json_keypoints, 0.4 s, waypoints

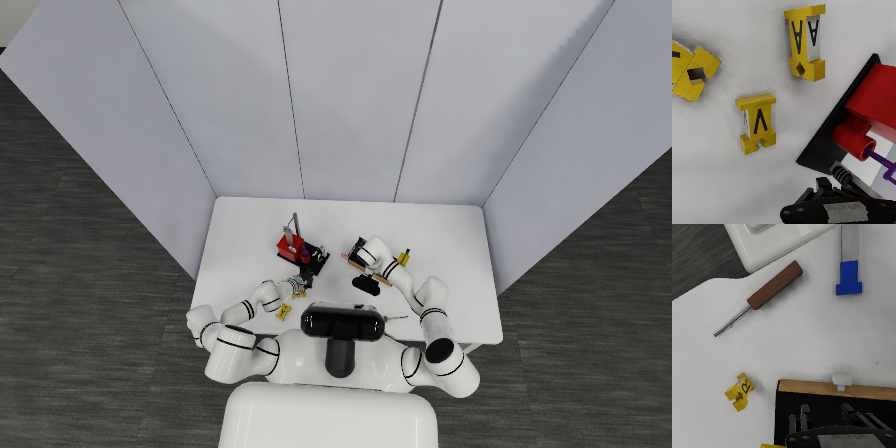R 397 -124 106, 20 -16 -97, 39 92 -7, 42. L 390 129 65, 57 -30 -76, 81 30 50, 0. Camera -151 -2 1458, 48 3 -88, 7 -100 0
{"right": {"points": [372.5, -104.6, 222.0, 384.6, -152.0, 108.1, 408.9, -95.2, 103.9]}, "left": {"points": [320.9, 165.2, 156.0, 397.9, 131.8, 69.7, 381.6, 125.8, 59.8]}}

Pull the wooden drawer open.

{"right": {"points": [368.7, -93.3, 180.2, 387.3, -117.7, 60.2, 409.1, -60.7, 67.7]}, "left": {"points": [319.1, 166.6, 153.9, 395.6, 134.0, 66.8, 379.2, 128.0, 57.0]}}
